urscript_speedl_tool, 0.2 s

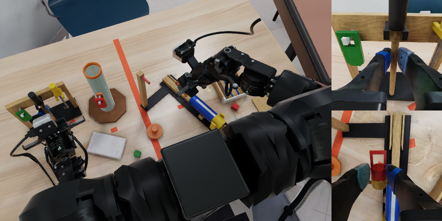R 50 702 401, -41 89 21, 70 15 70, 20. L -330 692 327, -49 0 87, 87 0 49, 8. Camera 798, 0 91 42, 100 0 0

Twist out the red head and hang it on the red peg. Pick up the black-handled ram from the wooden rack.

speedl(in_tool([-0.020, -0.068, -0.049, -0.07, 0.69, -0.07]), a=5) # right
rq_move(255) # right
speedl(in_tool([0.000, 0.000, 0.000, 0.00, 0.00, 0.00]), a=5) # left
rq_move(255) # left
